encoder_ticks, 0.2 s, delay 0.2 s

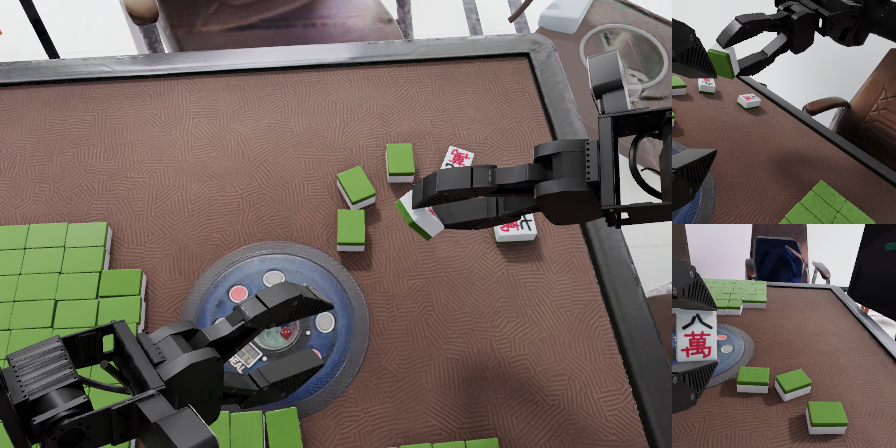R joints -55 -52 54 -78 -142 57 -16, 514 -100 148, 19 84 -51, 2 -53 -85, 49. L joints -65 74 -90 -128 -3 -3 -11, 381 32 141, 39 -82 -41, -52 17 -84, 67. Camera 161 28 752, 49 -3 -87, -7 -100 0
1421,1456,2657,1162,435,2701,1869,49,1303,2886,1020,591,2009,2019,1918,67

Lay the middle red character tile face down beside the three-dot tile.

1425,1514,2643,1302,554,2846,2126,5,1339,2822,1035,736,1858,1861,2085,68
